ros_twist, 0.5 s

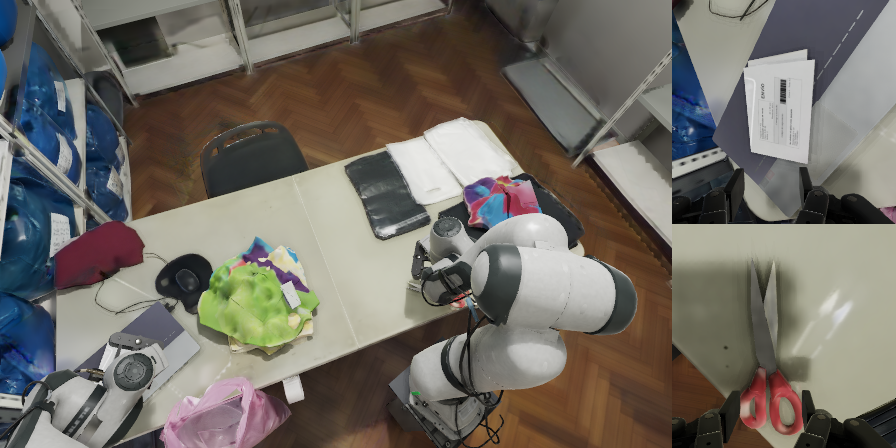R 188 -554 64, -18 -13 -97, 60 -80 -1, 56. L 517 362 165, 37 38 -85, -60 -60 -53, 50. Camera 65 -8 1217, 39 -31 -87, -62 -79 0

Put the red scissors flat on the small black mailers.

right_twist: {linear: {x: 0.001, y: -0.002, z: 0.001}, angular: {x: 0.00, y: 0.00, z: 0.00}}
right_gripper: {position: 0.056}
left_twist: {linear: {x: 0.000, y: 0.000, z: 0.000}, angular: {x: 0.00, y: 0.00, z: 0.00}}
left_gripper: {position: 0.050}
